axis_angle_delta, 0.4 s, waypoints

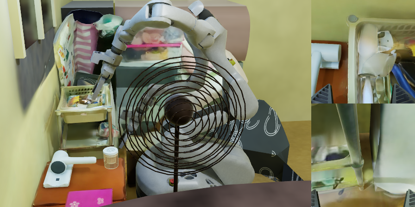R 437 -218 -297, 51 2 -86, 0 -100 -2, 119. L 541 138 151, 48 1 -88, 10 -99 5, 83. Base. Camera 306 1912 742, -4 -94 -34, -100 4 0

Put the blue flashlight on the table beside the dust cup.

left position: 1.1 -10.4 -4.3; rotation: -0.66 0.18 0.72 15.2; gripper: 8.4
base: 0.0 0.0 0.0
